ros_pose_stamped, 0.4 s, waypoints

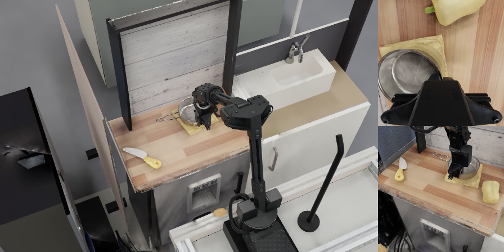R 347 0 38, 12 0 -99, -99 -2 -12, 5. Camera -428 374 1196, 54 -23 -81, -40 -92 0
pose: {position: {x: 0.3467, y: 0.0004, z: 0.0383}, orientation: {x: -0.713, y: 0.698, z: -0.041, w: 0.041}}
gripper: {position: 0.0046}

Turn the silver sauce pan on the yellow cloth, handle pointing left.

pose: {position: {x: 0.3467, y: 0.0004, z: 0.0274}, orientation: {x: -0.712, y: 0.700, z: -0.035, w: 0.037}}
gripper: {position: 0.0000}
